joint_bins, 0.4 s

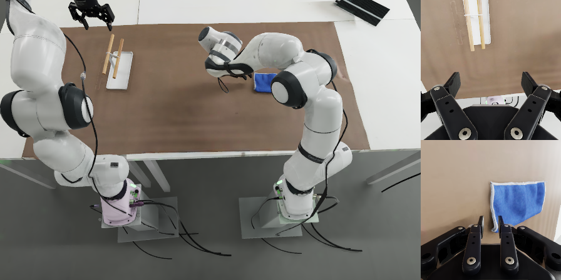R joints 20 25 14 -102 -35 98 54, 523 -219 54, -5 -61 -79, -7 -78 62, 27. L joints -2 -3 -3 -89 -1 83 5, 521 395 377, -5 -1 -100, -11 -99 2, 89. Camera -309 -11 1167, 40 -1 -91, -3 -100 0

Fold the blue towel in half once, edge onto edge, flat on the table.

123 123 126 117 126 136 126 78 128 128 128 128 128 128 128 255
